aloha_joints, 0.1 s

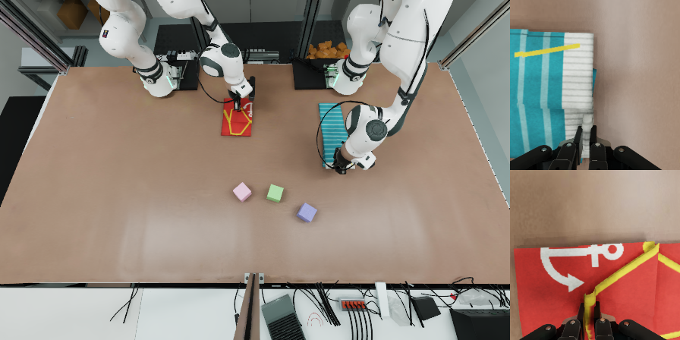R joints 76 17 -6 -141 3 159 -20, 153 -77 35, 1 0 -100, 100 -1 1, 12. L joints -22 21 6 -135 -7 156 -100, 491 401 32, -1 -1 -100, 100 0 -1, 11. Camera 824 29 937, -33 -2 -94, 0 100 -2
[-0.377, 0.372, 0.107, -2.350, -0.126, 2.716, -1.745, 0.13, 1.335, 0.298, -0.098, -2.466, 0.051, 2.769, -0.347, 0.14]

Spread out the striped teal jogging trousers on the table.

[-0.395, 0.228, 0.136, -2.370, -0.079, 2.591, -1.778, 0.00, 1.336, 0.198, -0.119, -2.471, 0.027, 2.675, -0.345, 0.00]
